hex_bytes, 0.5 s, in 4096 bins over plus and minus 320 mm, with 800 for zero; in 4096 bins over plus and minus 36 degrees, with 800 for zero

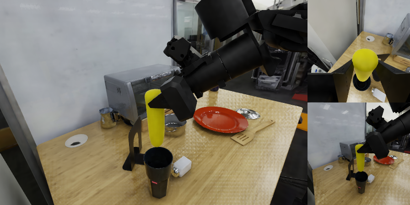R 3 130 296, -80 54 27, 33 1 94, 36. Camera 423, -1 42 91, 100 3 0

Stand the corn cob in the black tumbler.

7657FF84D800800800FFF
